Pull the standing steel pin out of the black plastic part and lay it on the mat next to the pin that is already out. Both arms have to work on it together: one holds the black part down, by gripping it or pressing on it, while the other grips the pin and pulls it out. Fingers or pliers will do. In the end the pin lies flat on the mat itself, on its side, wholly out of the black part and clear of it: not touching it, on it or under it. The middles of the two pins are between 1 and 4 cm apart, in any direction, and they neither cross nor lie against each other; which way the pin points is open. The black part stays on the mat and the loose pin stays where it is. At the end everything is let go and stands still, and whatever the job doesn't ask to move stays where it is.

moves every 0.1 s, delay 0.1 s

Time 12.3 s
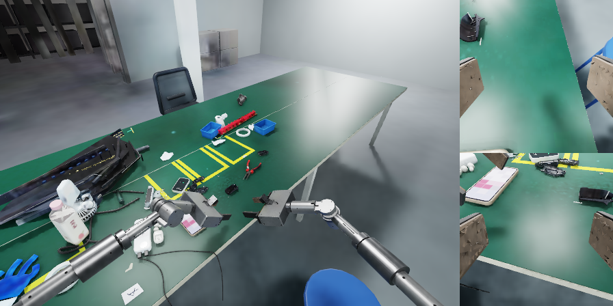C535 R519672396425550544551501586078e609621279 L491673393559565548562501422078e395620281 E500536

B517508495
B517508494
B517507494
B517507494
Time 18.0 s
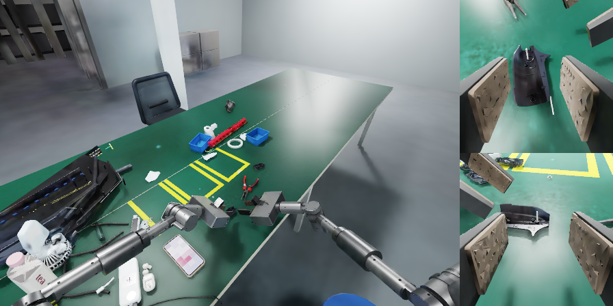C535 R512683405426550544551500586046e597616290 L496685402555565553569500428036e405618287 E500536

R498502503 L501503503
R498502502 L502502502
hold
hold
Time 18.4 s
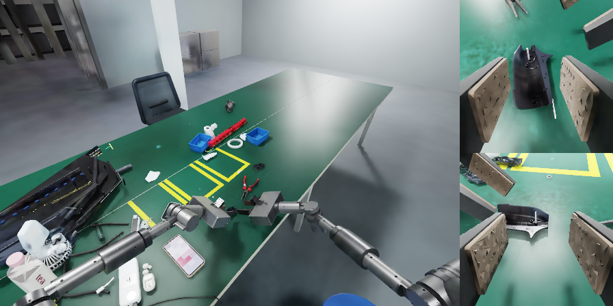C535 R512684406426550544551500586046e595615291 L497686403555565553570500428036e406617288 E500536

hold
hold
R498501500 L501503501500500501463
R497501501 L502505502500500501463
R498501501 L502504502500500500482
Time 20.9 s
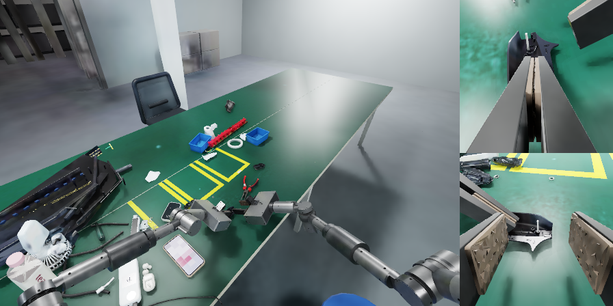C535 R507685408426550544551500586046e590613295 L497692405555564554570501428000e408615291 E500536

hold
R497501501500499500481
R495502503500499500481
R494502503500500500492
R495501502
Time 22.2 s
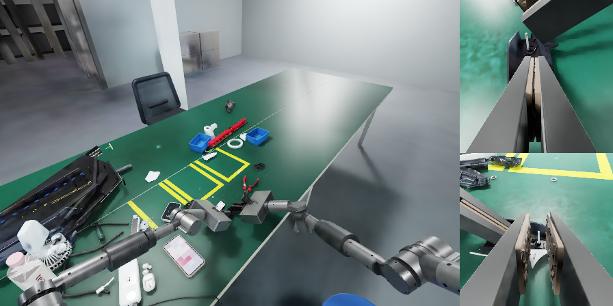C535 R503688410425550543551501586011e584608300 L497692405555564554570501428000e408615291 E500536

R497502501
R497502502
R497502502
R496501502
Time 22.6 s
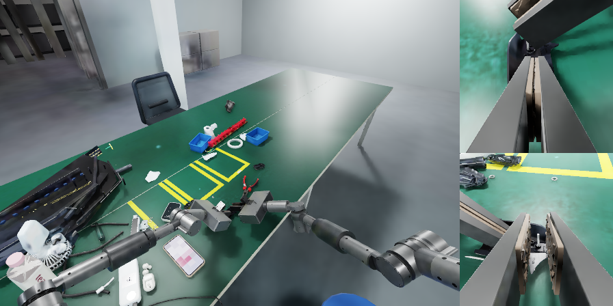C535 R502689411425550543551501586011e583606302 L497692405555564554570501428000e408615291 E500536

R497501502
R498500501
hold
hold
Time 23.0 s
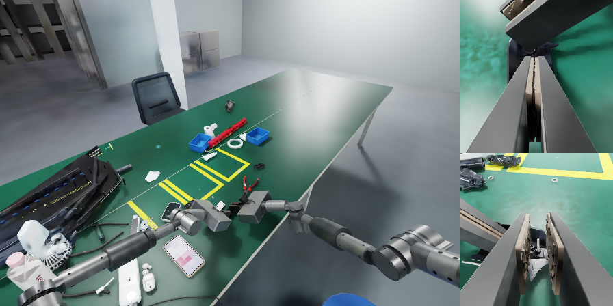C535 R501689412425550543551501586011e581604304 L497692405555564554570501428000e408615291 E500536

hold
R500500500500500501489
R500501500500500500489
hold
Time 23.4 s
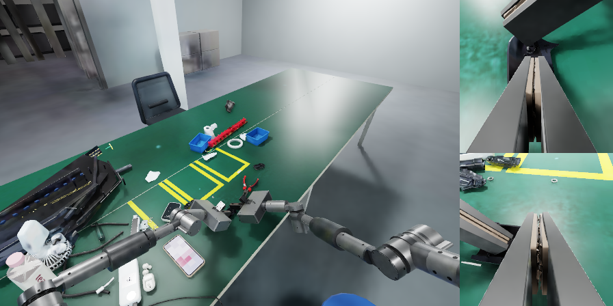C535 R501689412425550544551501586000e581604304 L497692405555564554570501428000e408615291 E500536

hold
hold
R500498500
R500497500
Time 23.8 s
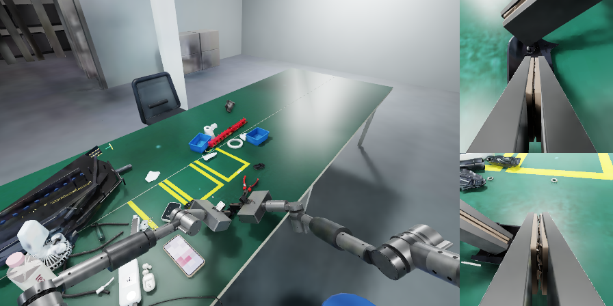C535 R501689412425550544551501586000e581604304 L497692405555564554570501428000e408615291 E500536

R500496500
R500495500
R500494500
R501494500
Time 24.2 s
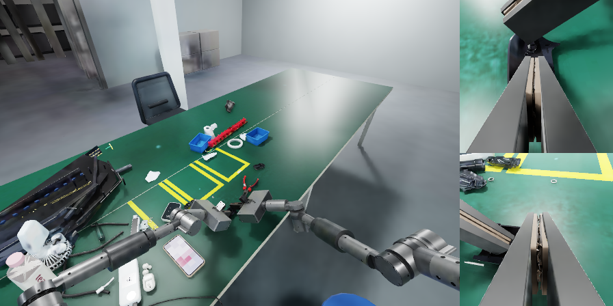C535 R501687411426551544551500586000e583606302 L498692405555564554570501428000e408615291 E500536

R500493500
R500492500
R500492500
R500492500
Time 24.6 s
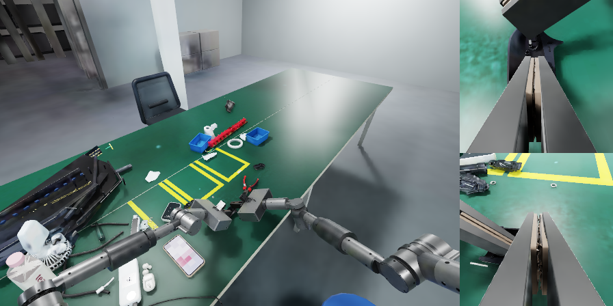C535 R500683412425550544551501586000e585608300 L498692405555564554570501428000e408615291 E500536

R499494501
hold
hold
hold
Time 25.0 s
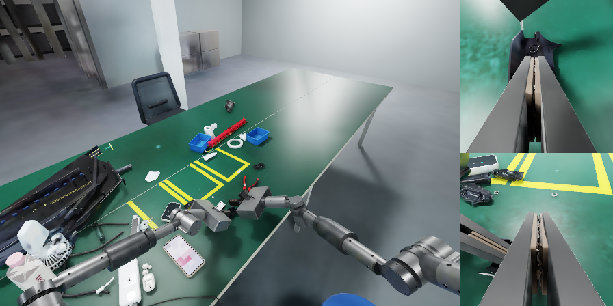C535 R500682411425550544551501586000e586609299 L498692405555564554570501428000e408616291 E500536

R502499499499500499500 L500497501
R503497498498501497500 L501493501
R503497498498500496500 L499490498
R503498499499500497500 L496488496
R503499500499501498500 L494488495
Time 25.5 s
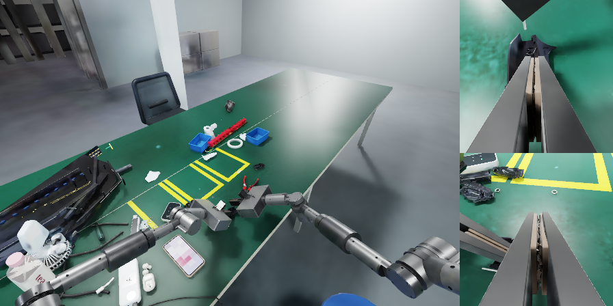C535 R501681411428554542551502586000e588610299 L497690403555565553570500428000e406616289 E500536

R502499499499500498500 L494489495
R501499499499500498500 L493492493500499500514
R500499499 L491493492500499500512
R500499498499500498500 L491494491500500500505
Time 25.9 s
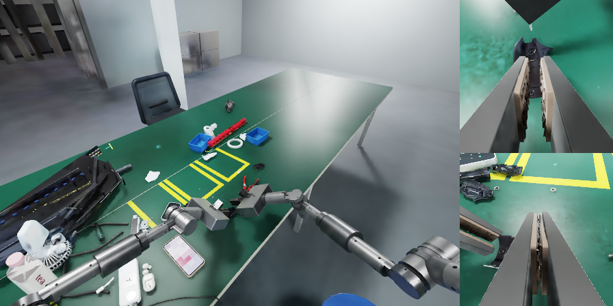C535 R501680410429556542552502585000e590610299 L494686400554565553570500429013e403619285 E500536

L491494491
R500500499499500498500 L491494491
R500500498 L490494491
L490494491
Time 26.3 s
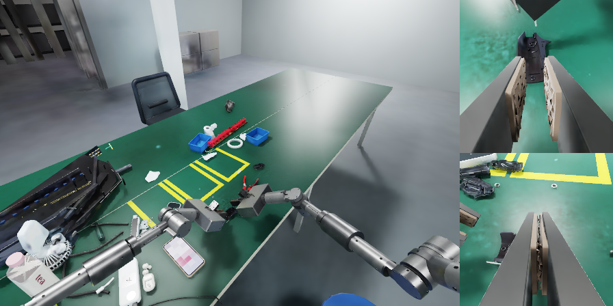C535 R501680410431559541552502585000e590610299 L490683397554565553570500429012e399621281 E500536

R500500500500500499500 L494496494
R499500498498501498500 L494496494501500500512
R499500497498501497500 L492494492501500500512
R499501497498500496500 L490495491
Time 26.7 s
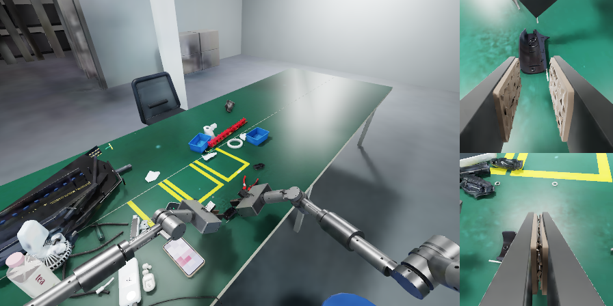C535 R501681409433561541553503584000e591610299 L487681393554564554570500429024e396622277 E500536

R498501497498501496500 L490495491
R498500498498501496500 L490494491
R498500497498500496500 L491494491
R498500497498501496500 L491494491
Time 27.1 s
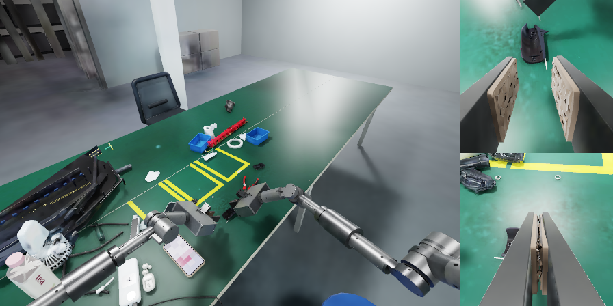C535 R501681408436567539554503584000e591610300 L483679390554564554570500429024e392623272 E500536

R499501498498501497500 L493496493
R498501498498500497500 L492496493500500500513
R498501497498500496500 L492494491500500500513
R497501497498501496500 L491494491
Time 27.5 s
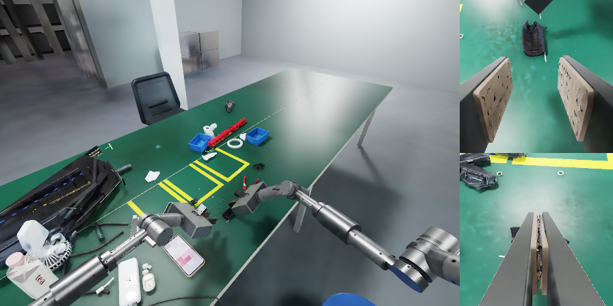C535 R500681406440571537555503583000e591608301 L480676386554565554570500429037e389624268 E500536

R497502496498501496500 L491495491
R497501496498501496500 L490495491
R497501497498501496500 L490494491
R497501497498500496500 L491494491
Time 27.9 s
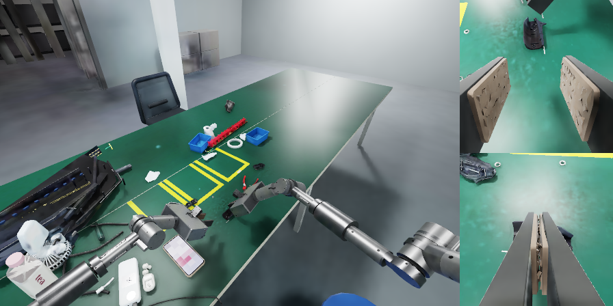C535 R500682406445575536557502582000e590607303 L476674383554565554570500429037e386624264 E500536

R497500497498500497500 L493496493
R497501497498501497500 L493496493500500500513
R497501497498501497500 L491494491500500500513
R497501497498501496500 L490494491
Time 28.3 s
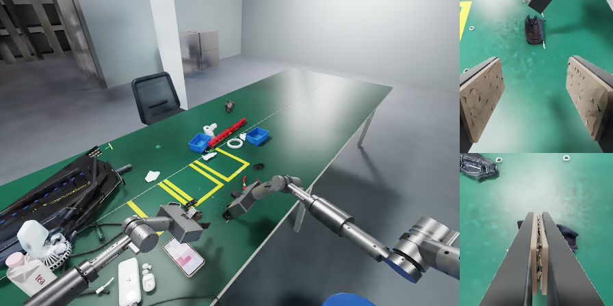C535 R498682404449579534558502581000e588606305 L473672379554565554571500429050e383624261 E500536

R497501497497501496500 L491495491
R497501496498500496500 L491494491
R497501496498501496500e489497500 L491494490
R497502496497501496500e488497500 L490494491
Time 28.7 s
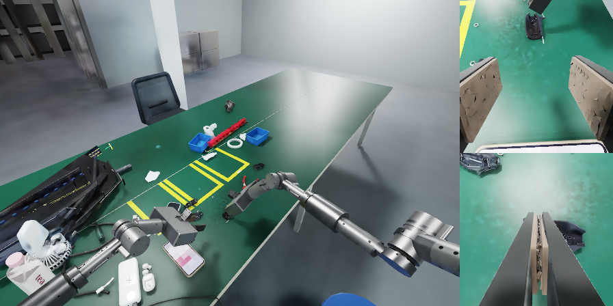C535 R497683402454583532559502581000e585604306 L469670375554565554571500429050e380624257 E500536

R497500497498501498500 L493495493
R495501495497501494500 L497498497
R493504491494502490500
R491501492494502491500
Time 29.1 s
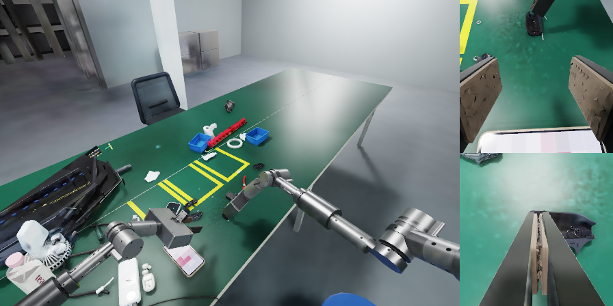C535 R495684400462588527561502579000e579600308 L467669373554565554571500429050e378624254 E500536

R492501493495502492500
R493502492495502492500
R492501492495502492500
R494500495497501494500
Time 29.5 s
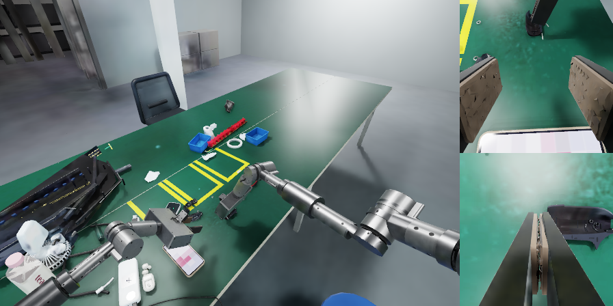C535 R493685397474594521564501577000e569594311 L467669373554565554571500429050e378626255 E500536

R494502496497500496500
R497507497497501496500 L500502500
R496508496497501496500
R496507496497501496500 L499498500
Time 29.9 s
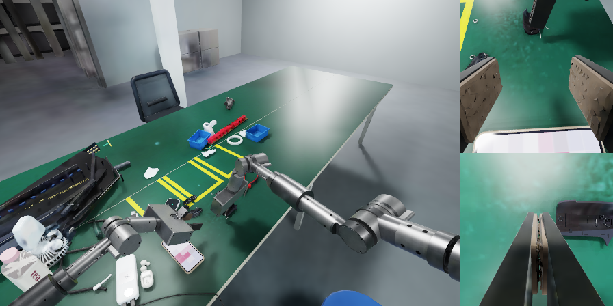C535 R491678395479596518564500576000e561589309 L467662373554565553570500429050e378624256 E500536

R497505498497501497500 L499494500
R498505500 L500492500
R499506501 L500492499
R499507501 L499491499
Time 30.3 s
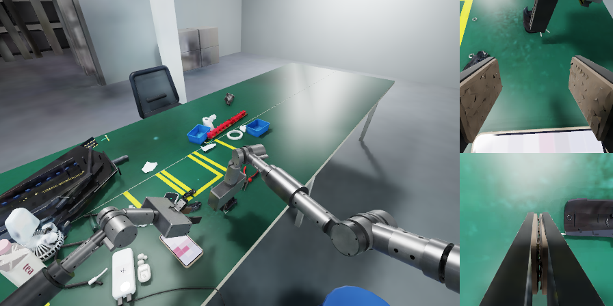C535 R490669394480597516565500576000e556587306 L467653373554565553570500429050e378623258 E500536

R500506501 L499491500
R500506501 L500491500
R500505502 L500490499
R500505502 L500490499
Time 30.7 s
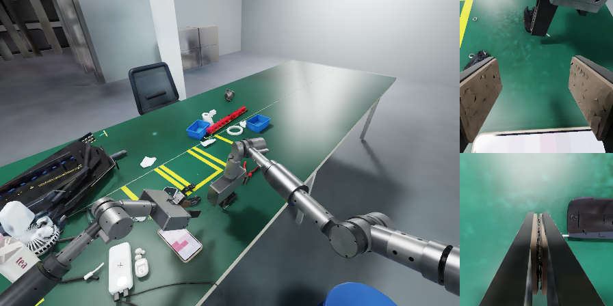C535 R490665394480597516565501576000e555588306 L467646373554565553570500429050e378623260 E500536

R500505501 L499492499
R500503501 L500494499
R500502501 L500495500
R500503501 L500496500
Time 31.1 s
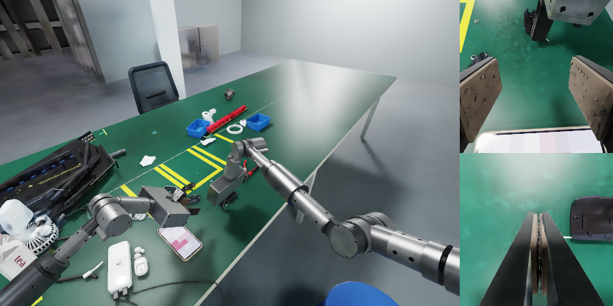C535 R490665393480597516565501576000e555588306 L467643373554565553570500429050e378623261 E500536

R500505502 L500497500
R500505502
R500503501
hold
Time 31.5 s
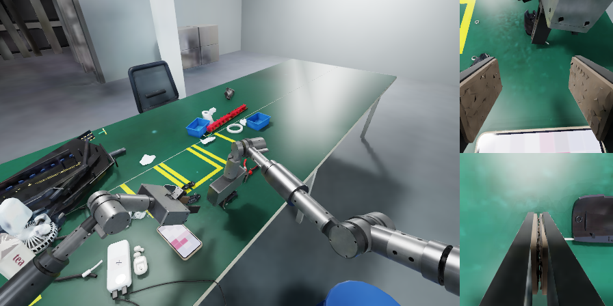C535 R490665393481597516565500576000e555588306 L467641373554565554570500429050e378623262 E500536

hold
hold
hold
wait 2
R500500500500500500514
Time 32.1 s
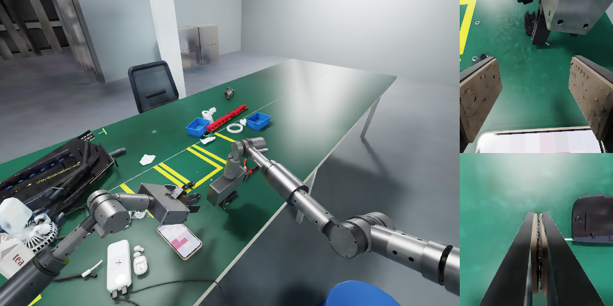C535 R490665394481597516565500576000e555588306 L467640373554565554570500429050e378623262 E500536

R500500500500500500510
hold
hold
hold
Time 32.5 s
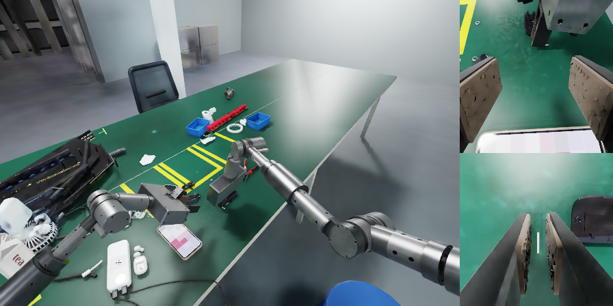C535 R490664394481597516565500576010e555588306 L467640373554565554570500429050e378623262 E500536

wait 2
R500495500
R500489500
R500490500
R500491499
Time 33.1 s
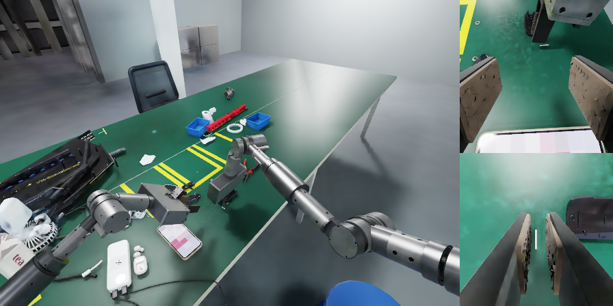C535 R491661394481597516565500576010e555588306 L467640373554565554570500429050e378623262 E500536

R501488499
R501491499
R502491498500500500521
R504489496500500500521
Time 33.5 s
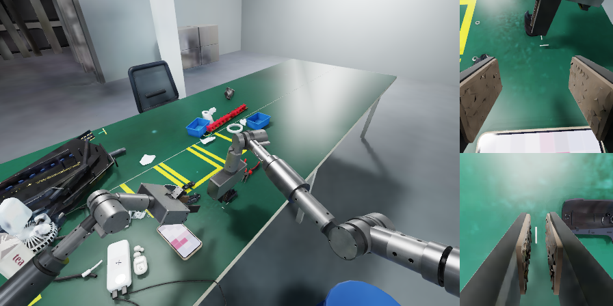C535 R491657393481597516565500576025e555589305 L467640373554565554570500429050e378623262 E500536

R505488496500500500506
R505489496
R503493498
R503493497500500500528
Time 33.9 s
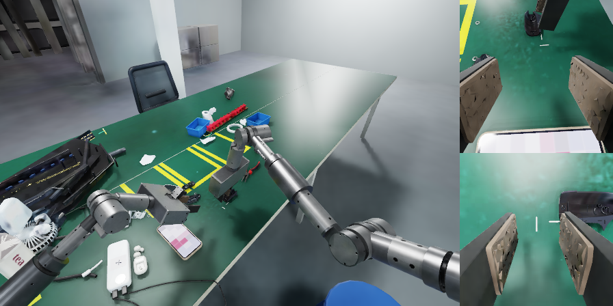C535 R493652392481597516565500576031e555591303 L467640373554565554570500429050e378623262 E500536

R505490495500500500528e507507500
R506488495500500500512e508508500
R506489495
R507489496
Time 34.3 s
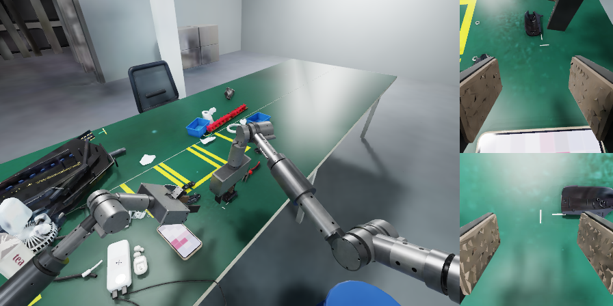C535 R494647389481597516565500576059e557593303 L467640373554565554570500429050e378623262 E500536

R504494497
R501499499
hold
hold
